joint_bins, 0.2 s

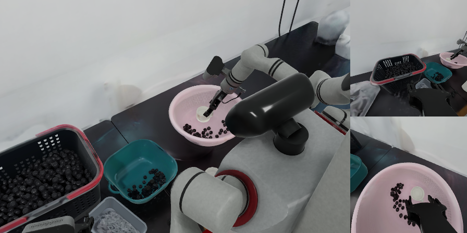R joints 41 106 -83 -61 -143 -75 157, 478 -214 73, 35 22 -91, 52 -85 0, 63. L joints 19 -101 22 98 89 106 -118, 241 423 260, 77 -31 -56, -39 -92 -2, 63. Camera -227 448 1074, 55 -39 -74, -58 -82 0

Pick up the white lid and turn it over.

132 131 127 141 127 137 125 255 128 128 128 128 128 128 128 255
